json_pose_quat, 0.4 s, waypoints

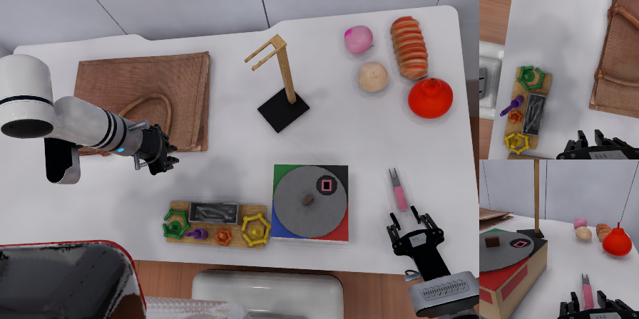R 222 -351 46, 86 27 -44, 35 -93 10, 32. L 318 87 182, 7 -12 -99, 97 23 4, 17. Camera 134 -204 831, 25 23 -94, 5 -97 -22
{"right": {"position": [0.222, -0.351, 0.046], "rotation": [0.052, -0.830, -0.176, -0.526], "gripper": 0.032}, "left": {"position": [0.318, 0.087, 0.182], "rotation": [0.067, 0.620, 0.782, -0.025], "gripper": 0.017}}

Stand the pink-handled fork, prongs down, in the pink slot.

{"right": {"position": [0.215, -0.365, 0.032], "rotation": [0.058, -0.824, -0.084, -0.557], "gripper": 0.034}, "left": {"rotation": [0.068, 0.620, 0.781, -0.024]}}
